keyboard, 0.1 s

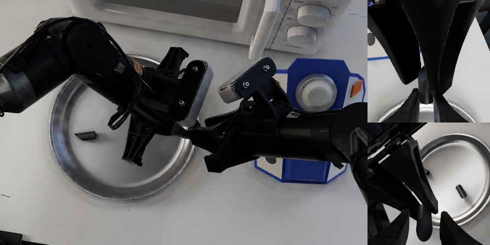R 31 702 148, -74 65 16, 61 55 57, 29. L 5 715 155, 57 78 -26, -37 -3 -93, 12. Camera 893, 0 98 22, 100 0 0

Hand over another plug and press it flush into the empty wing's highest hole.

R> a1 x1 L> x4
